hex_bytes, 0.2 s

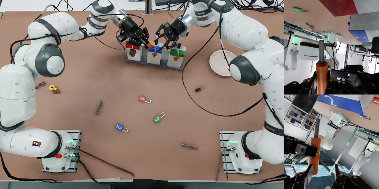R 68 756 525, -72 2 -69, 62 47 -63, 46. L 18 770 533, 69 21 -69, 68 15 72, 22. Camera 1043, -2 95 32, 100 2 0

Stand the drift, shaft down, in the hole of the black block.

8037F88038098017FD7978017F58168027FC7F3FFF
